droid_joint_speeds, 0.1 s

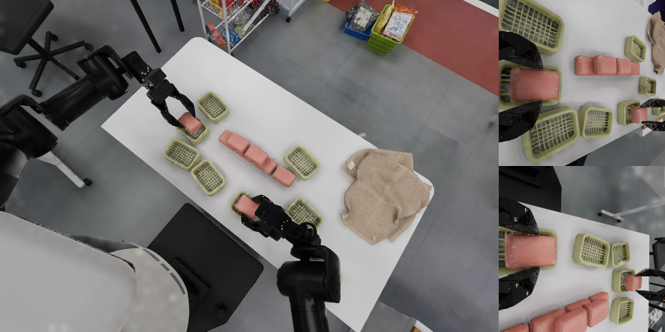R joints -12 -46 35 -120 -3 32 61, 326 -56 69, -3 70 -72, 100 5 1, 54. L joints -26 52 -25 -66 8 -11 -84, 438 320 70, -1 -69 -72, -100 2 0, 53. Camera 263 -115 839, 22 18 -96, 62 -79 -1

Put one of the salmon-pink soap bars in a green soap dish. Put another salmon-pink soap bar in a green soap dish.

[0.03, 0.04, 0.06, 0.18, 0.06, -0.16, -0.05, 0.59, -0.05, -0.13, -0.05, 0.27, -0.09, -0.18, 0.02, 0.59]
